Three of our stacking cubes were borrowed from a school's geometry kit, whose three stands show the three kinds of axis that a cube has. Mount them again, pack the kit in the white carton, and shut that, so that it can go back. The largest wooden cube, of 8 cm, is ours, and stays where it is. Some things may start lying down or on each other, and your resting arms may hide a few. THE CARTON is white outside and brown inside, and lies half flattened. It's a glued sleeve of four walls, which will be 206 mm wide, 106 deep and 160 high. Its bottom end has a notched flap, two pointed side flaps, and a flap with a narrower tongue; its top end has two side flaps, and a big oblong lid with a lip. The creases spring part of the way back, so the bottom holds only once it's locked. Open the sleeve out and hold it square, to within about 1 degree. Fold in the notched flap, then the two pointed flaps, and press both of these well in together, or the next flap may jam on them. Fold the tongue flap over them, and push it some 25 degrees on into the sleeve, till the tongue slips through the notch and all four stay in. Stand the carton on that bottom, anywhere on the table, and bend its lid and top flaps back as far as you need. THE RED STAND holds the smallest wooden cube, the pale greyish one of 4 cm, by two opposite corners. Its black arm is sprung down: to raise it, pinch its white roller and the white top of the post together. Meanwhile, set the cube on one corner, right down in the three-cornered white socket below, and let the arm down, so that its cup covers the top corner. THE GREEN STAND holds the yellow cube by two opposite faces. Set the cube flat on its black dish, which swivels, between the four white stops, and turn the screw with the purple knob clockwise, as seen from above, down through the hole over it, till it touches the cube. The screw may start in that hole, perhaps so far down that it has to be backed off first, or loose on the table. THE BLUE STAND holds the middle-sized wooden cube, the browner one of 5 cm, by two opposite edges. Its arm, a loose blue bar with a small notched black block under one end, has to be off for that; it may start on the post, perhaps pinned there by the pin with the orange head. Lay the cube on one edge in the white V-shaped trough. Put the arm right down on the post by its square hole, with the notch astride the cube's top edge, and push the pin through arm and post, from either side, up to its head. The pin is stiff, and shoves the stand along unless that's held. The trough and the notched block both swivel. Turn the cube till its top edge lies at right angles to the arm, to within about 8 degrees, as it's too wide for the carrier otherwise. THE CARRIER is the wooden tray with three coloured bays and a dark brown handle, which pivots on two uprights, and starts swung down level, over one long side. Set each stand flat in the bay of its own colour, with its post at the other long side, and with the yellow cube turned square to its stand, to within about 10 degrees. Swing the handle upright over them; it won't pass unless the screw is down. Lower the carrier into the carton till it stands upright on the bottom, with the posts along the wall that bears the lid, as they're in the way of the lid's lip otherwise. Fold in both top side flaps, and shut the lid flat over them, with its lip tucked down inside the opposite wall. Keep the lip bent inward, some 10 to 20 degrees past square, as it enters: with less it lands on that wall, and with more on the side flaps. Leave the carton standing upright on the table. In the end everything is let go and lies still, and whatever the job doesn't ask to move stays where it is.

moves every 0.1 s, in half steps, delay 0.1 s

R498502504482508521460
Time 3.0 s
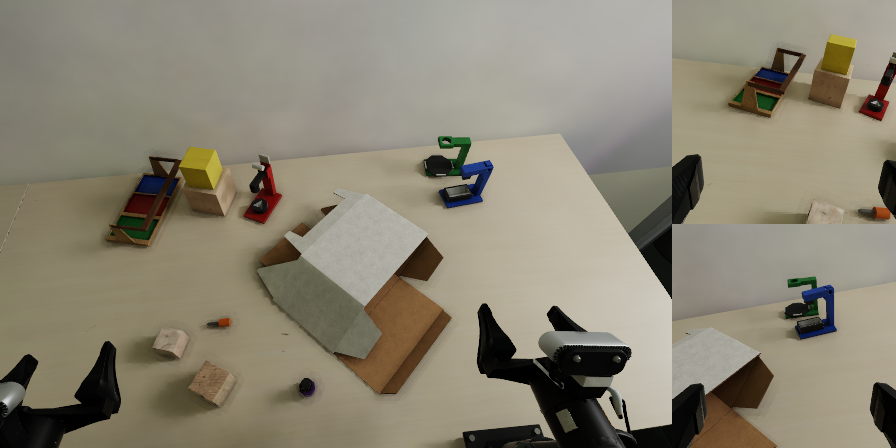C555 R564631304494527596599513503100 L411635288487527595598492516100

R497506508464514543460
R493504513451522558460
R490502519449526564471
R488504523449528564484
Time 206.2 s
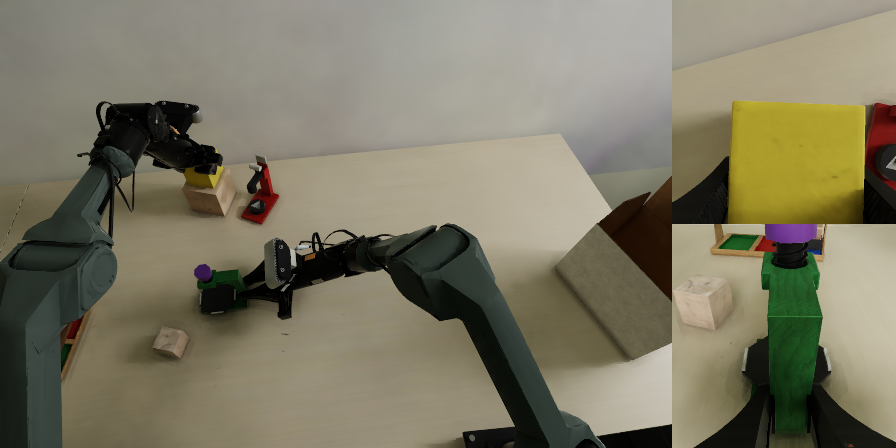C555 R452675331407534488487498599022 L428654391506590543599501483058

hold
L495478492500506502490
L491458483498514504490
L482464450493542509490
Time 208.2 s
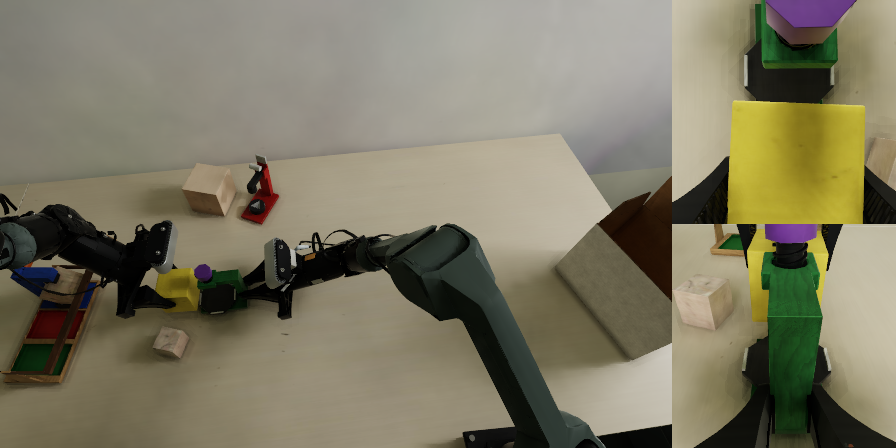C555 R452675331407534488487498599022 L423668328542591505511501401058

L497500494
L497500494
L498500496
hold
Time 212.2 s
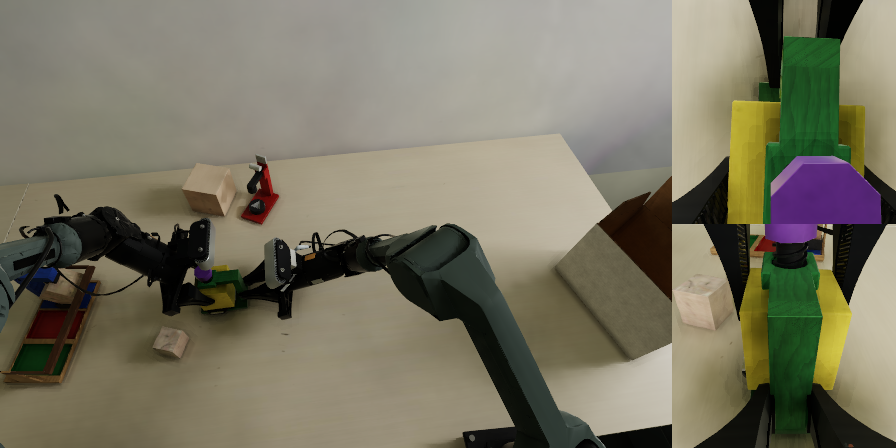C555 R452675331407534488487498599022 L440670330544589506515499401058

L497500494496502496490
L495502494494502496490
L494502496495502494490
L496504496495502494490
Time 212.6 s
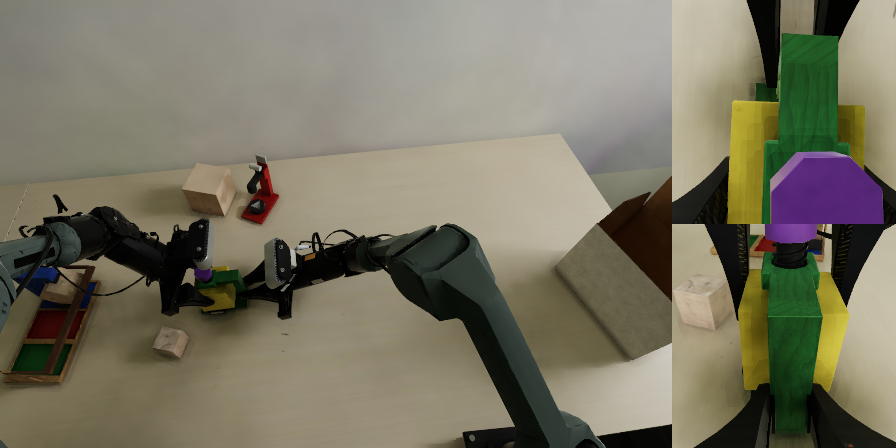C555 R452675331407534488487498599022 L439671329546589505515497401058

L498502498496502496490
L498502496
L494502498
L492502499
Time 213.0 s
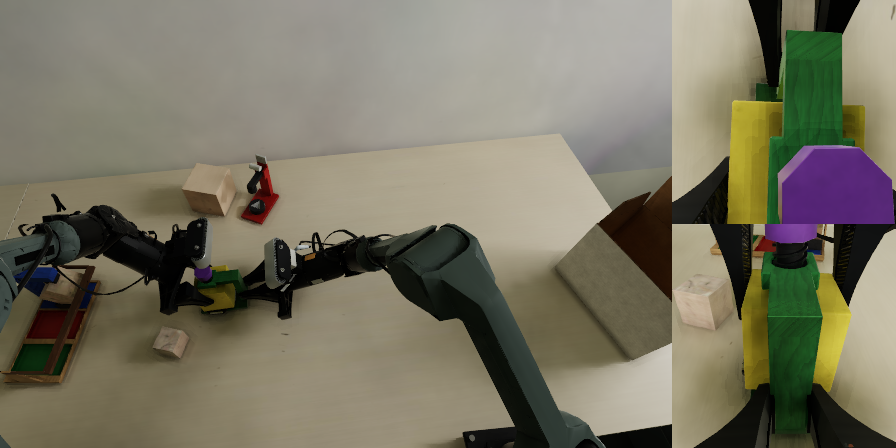C555 R452675331407534488487498599022 L439671330548588503515496401058

L490502501
L490502501
L492504497502502502490
L496504496505502508490
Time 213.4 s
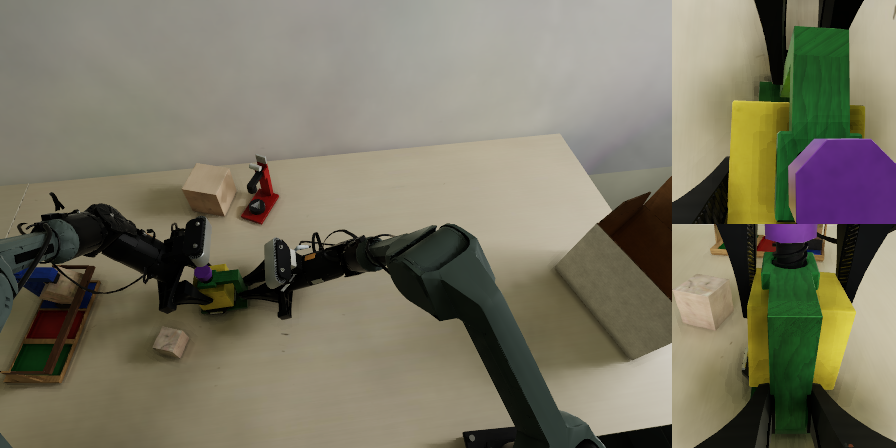C555 R452675331407534488487498599022 L439671330548588503515496401058

L497506494509500511490
L497508494511500515490
L497506494507486511490
L497506494503472508490
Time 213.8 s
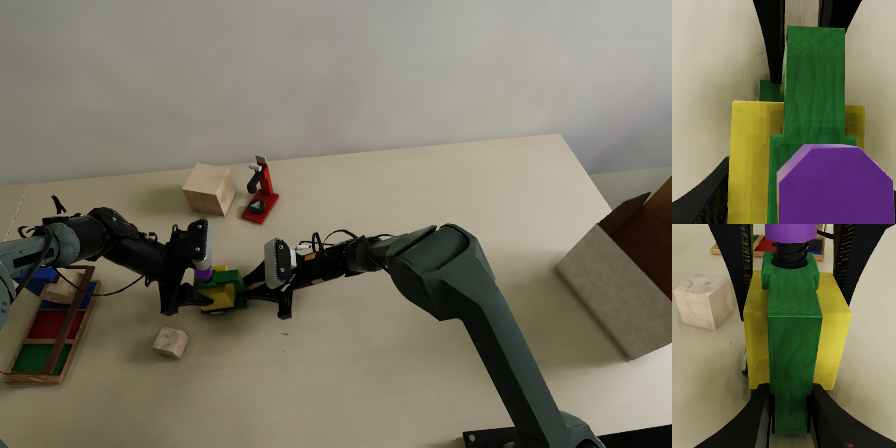C555 R452675331407534488487498599022 L439671330544589508516500401058

L497504494502458504490
L497504494500454502490
L497504494500468502490
L496502496500482502490
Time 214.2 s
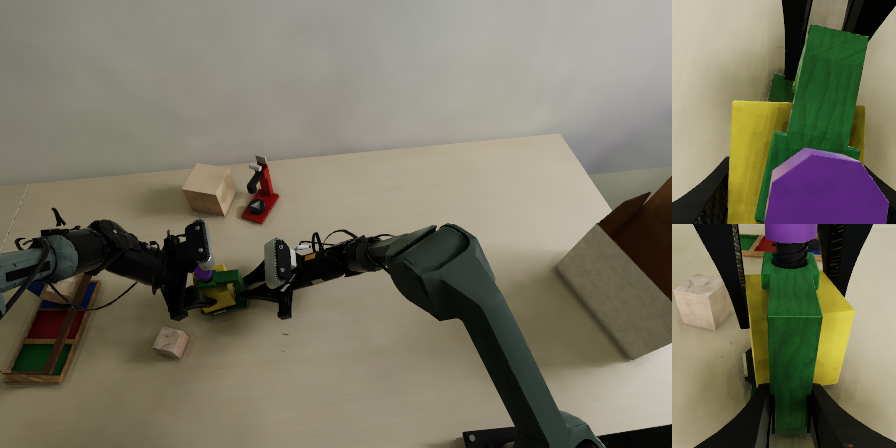C555 R452675331407534488487498599022 L439671329540590517537501407058

L496502496500494502490
L496504496
L498504494
L497502494
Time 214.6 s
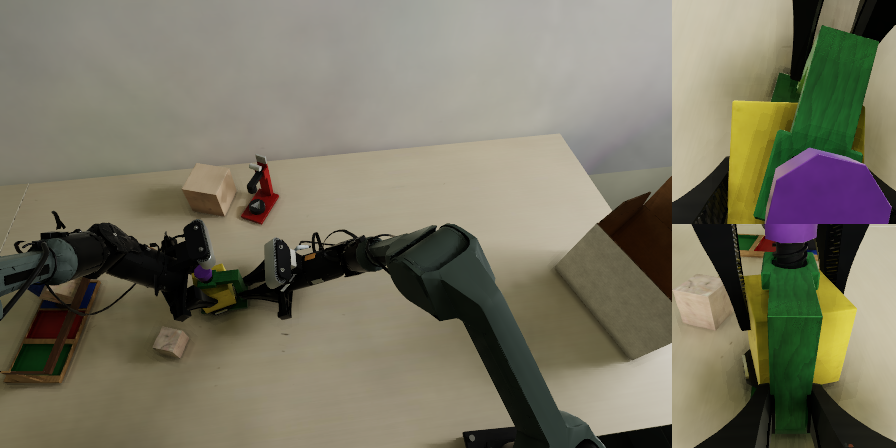C555 R452675331407534488487498599022 L439671329540590518539501408058

L498502494
L498502496
L498502496
L498502496
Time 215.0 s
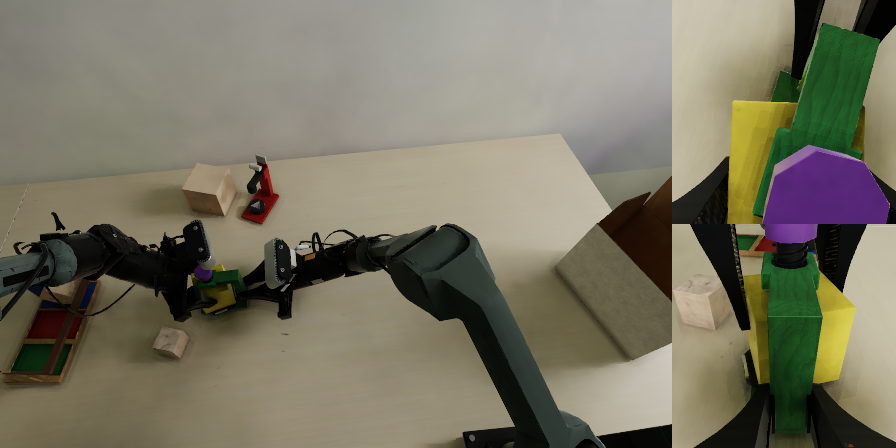C555 R452675331407534488487498599022 L439671329539590519540502408058

hold
hold
hold
L500502500500500500521
L500502500500500500521
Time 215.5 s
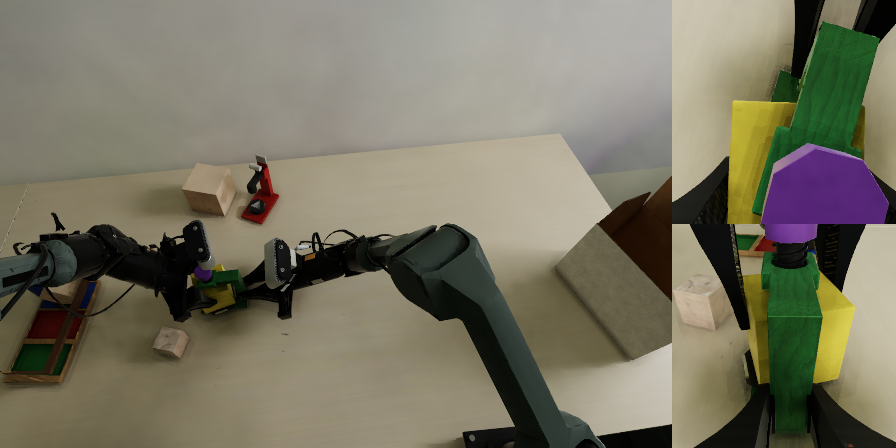C555 R452675331407534488487498599022 L439672329539590519540502408061

L500502500500500500514
hold
L500498504
hold
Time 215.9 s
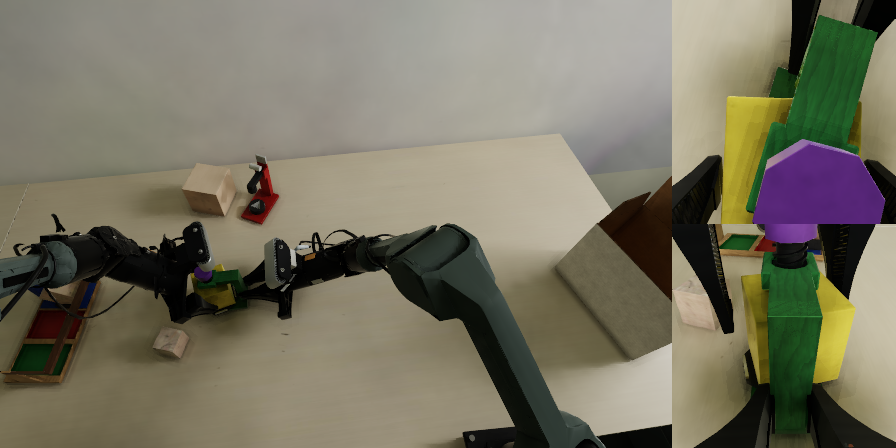C555 R452675331407534488487498599022 L438672328539590518540501408078

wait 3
L486460497
L473422492
L474400494496488500500
L480396498490474497500
L498408506480450494500
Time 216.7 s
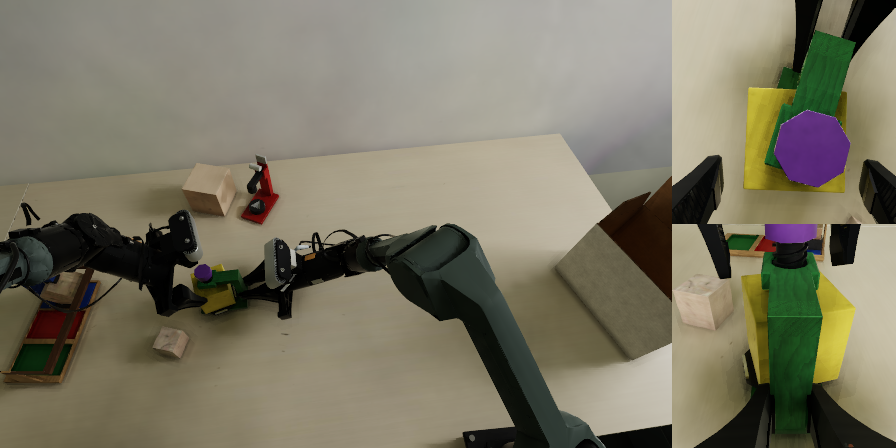C555 R452675331407534488487498599022 L436661328538590519542502409078

L509416513472434494500
L511430513468422493500
L515442507468418495500
L514462499466418495500
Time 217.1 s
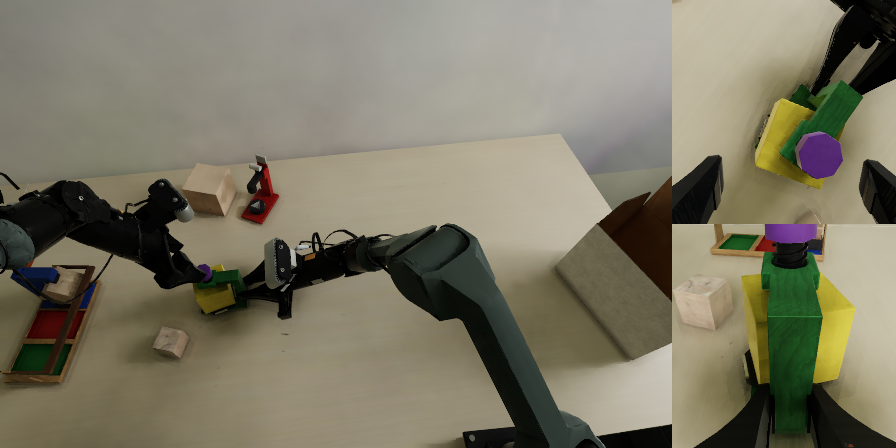C555 R452675331407534488487498599022 L437647332533592520576487436078

L514476495466418497500
L513492493466418499500
L511504491466418501500
L507514491468416503500
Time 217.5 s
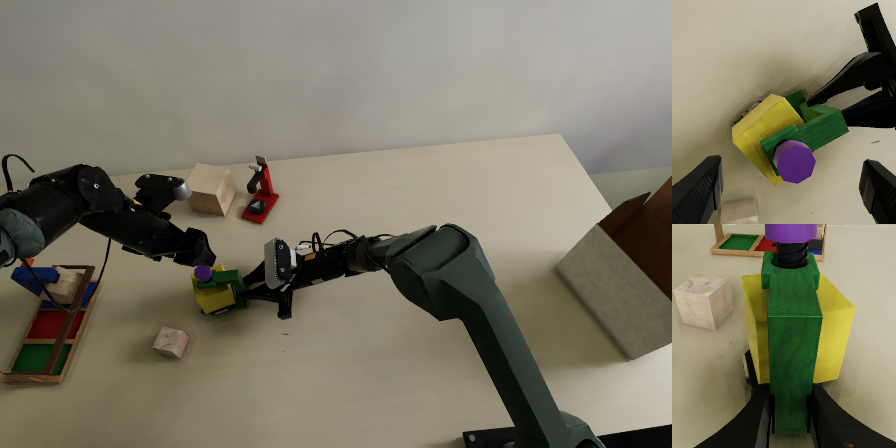C555 R452675331407534488487498599022 L439645331526595517594479475078

L505518490470414504500
L505516492473414506466
L504514494477414508466
L504512496481414510480
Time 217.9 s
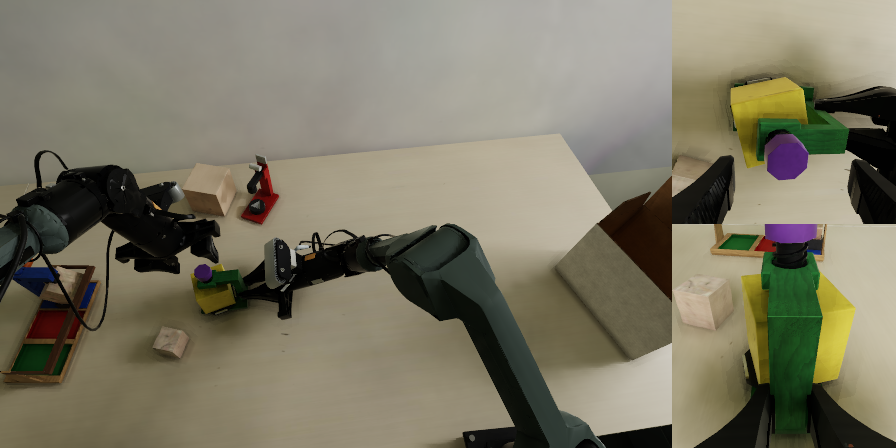C555 R452675331407534488487498599022 L441648330516598510593482532047

L502512496483412511500
L502510496487410511500
L502510496489410511500
L500506498493440509500
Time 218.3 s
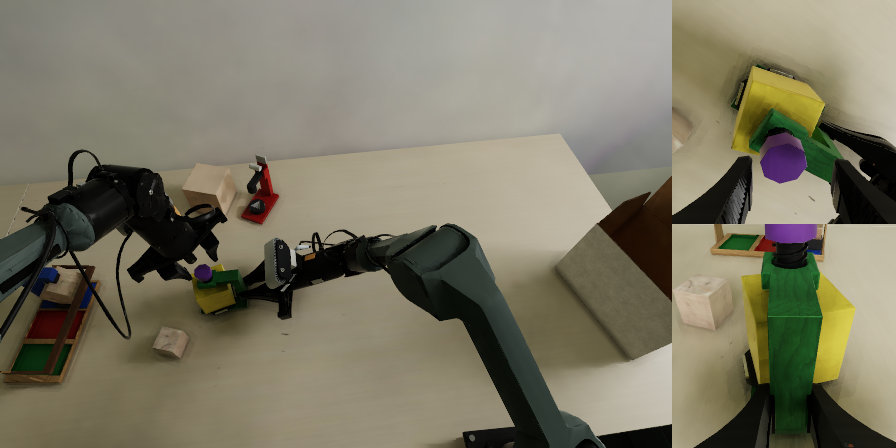C555 R452675331407534488487498599022 L442650330506599508571490570045

L498502500498470506500
L498498500500492504500
hold
hold
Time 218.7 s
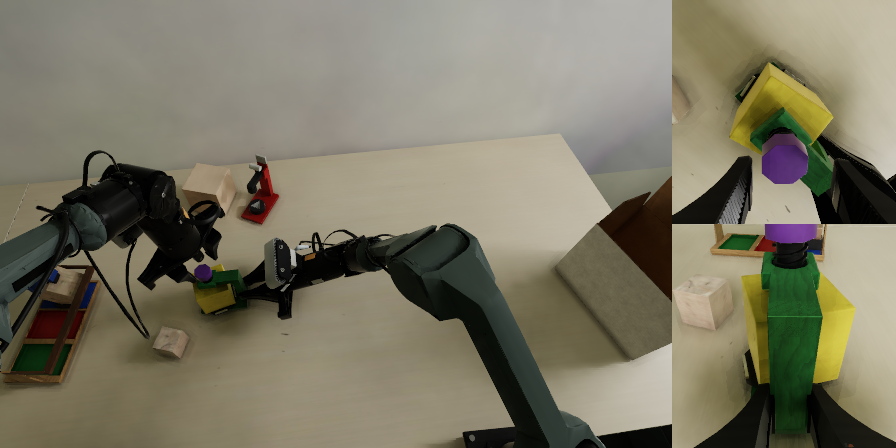C555 R452675331407534488487498599022 L442650330502600507556493582045

hold
hold
hold
hold
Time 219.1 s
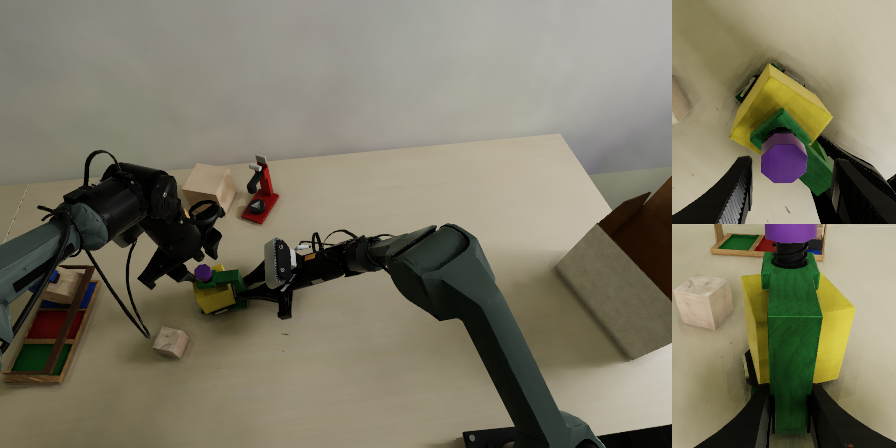C555 R452675331407534488487498599022 L442650330501600507557494582045

hold
L498524496494500502500
L497548492488500503500
L497542494490500503500
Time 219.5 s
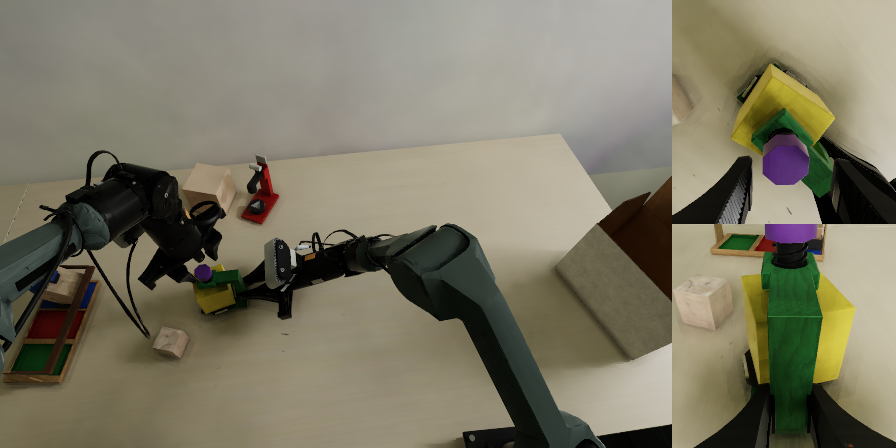C555 R452675331407534488487498599022 L442653330500600504557496582045

L498526494494500502500
L498510496498500500478
L498506496498500500478
L498506498498500500489
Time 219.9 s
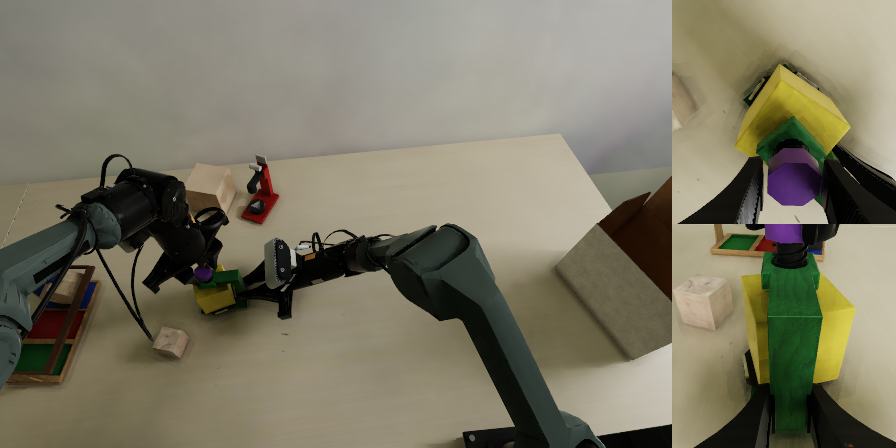C555 R452675331407534488487498599022 L442655329500600502557499582027

L498506498
L498506498
L498506498
L498506496500500500506
L498506496
L498508496500544502500
L498510498500590504500
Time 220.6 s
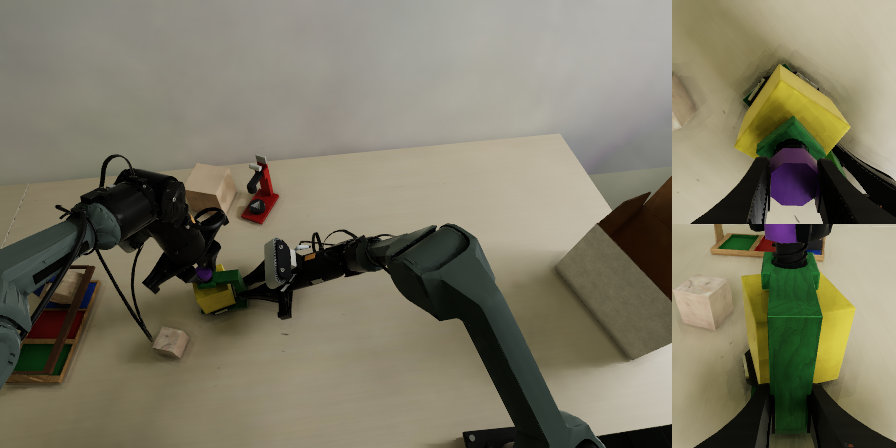C555 R452675331407534488487498599022 L442655329500600502560499580027

L498510498500626506500
L500510498502638506500
L500510498502640506500
L500510498502640506500
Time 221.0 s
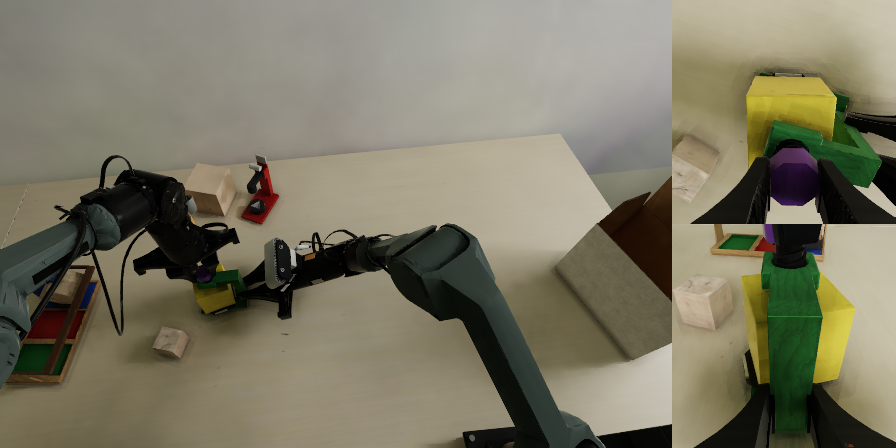C555 R452675331407534488487498599022 L442655329499600503598500519027

L500510498502638506500
L500512498502638506500
L500512498502638506500
L500512498500640506500
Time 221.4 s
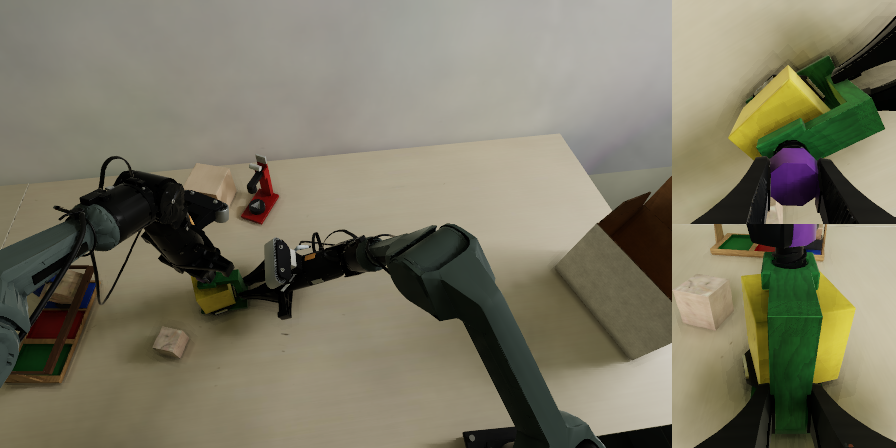C555 R452675331407534488487498599022 L441656328500600504583503444027

L500512498500640506500
L500512498500640506500
L500512496500638506500
L500512496500638506500
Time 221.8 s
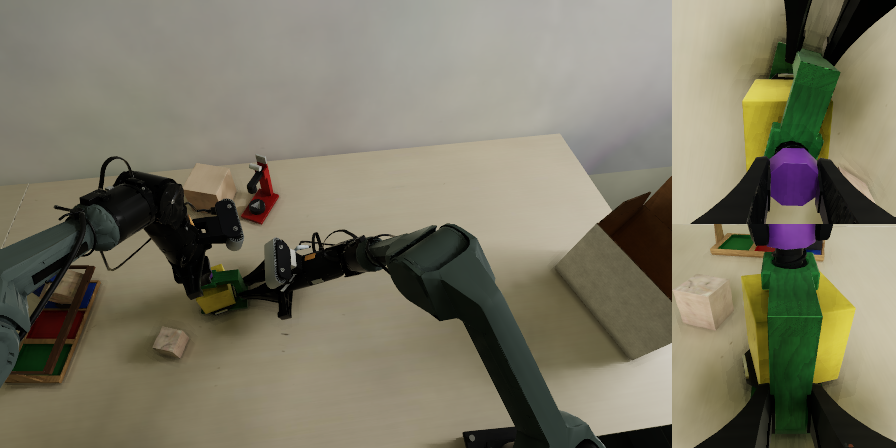C555 R452675331407534488487498599022 L440656329501600505517505402027

L500512494498638506500
L500512494498640506500
L500512494498594504500
L500510494496548502500
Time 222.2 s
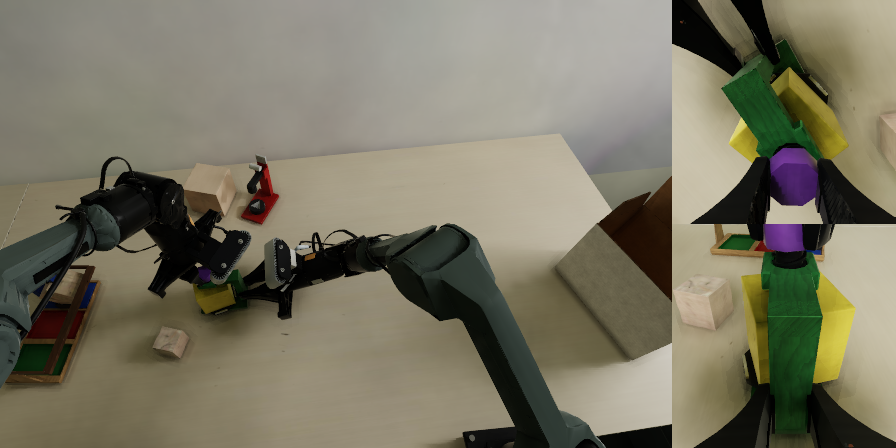C555 R452675331407534488487498599022 L440656330502600505445505416027

L502510496496514502500
L500510494
L500510496
L500510496
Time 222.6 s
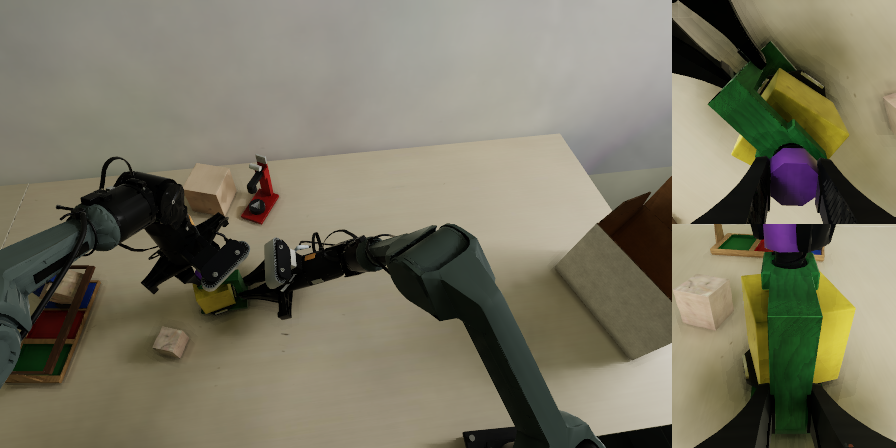C555 R452675331407534488487498599022 L440656330502600505441505419027

L500510496
L500510496
L500510496496500500518
L500510496496500500518
L500506498498500500510
L502492502
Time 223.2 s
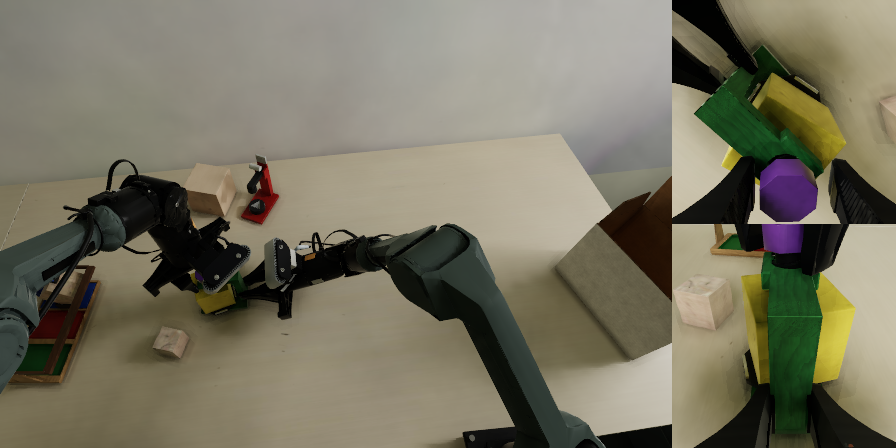C555 R452675331407534488487498599022 L440659329501600502441502419043

L502490502
L502490502
L502486504502456496500
L504484504502410496500
L504486504500374494500
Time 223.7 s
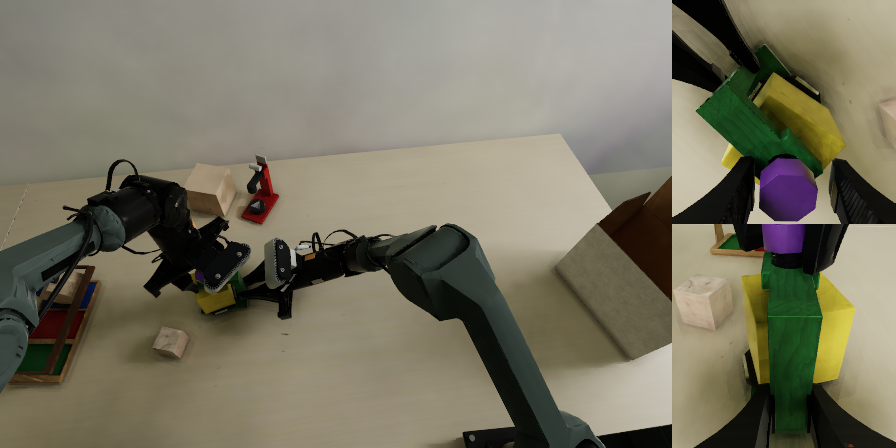C555 R452675331407534488487498599022 L440658329501600502456503410043

L502490504500362494500
L502490504500360494500
L502490504500360494500
L502490504500360494500
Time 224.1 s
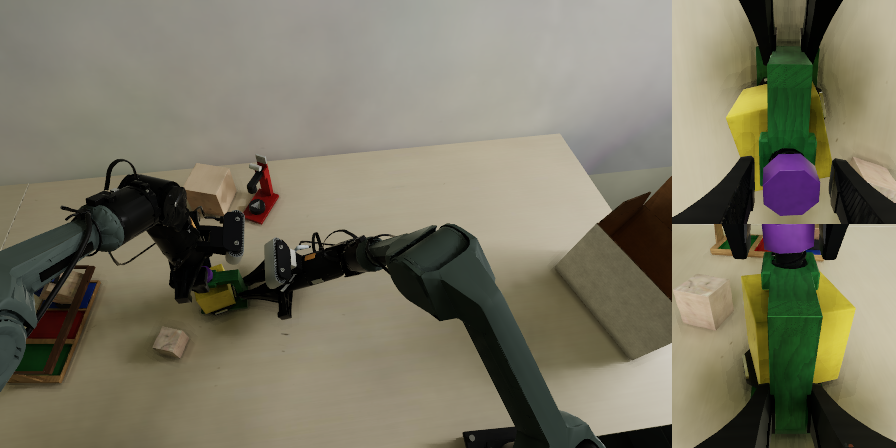C555 R452675331407534488487498599022 L440658328500600503522503403043

L502492504500360494500
L502492504500360494500
L502492502500360494500
L502492502500360494500
